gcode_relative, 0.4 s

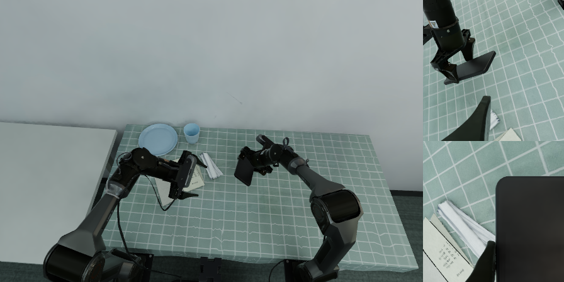R 391 -109 104, 32 34 -89, -38 -81 -45, 78. L 228 80 271, 8 -74 -66, -89 25 -39, 85. Camera -86 45 964, 56 0 -83, 4 -100 3

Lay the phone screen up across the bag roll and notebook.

T1 G91 G1 X-32.6 Y28.8 Z20.5 A7.9 B5.3 C-3.4 S67.5
T2 G91 G1 X-36.1 Y-5.9 Z25.5 A-9.9 B1.5 C2.6 S93.7
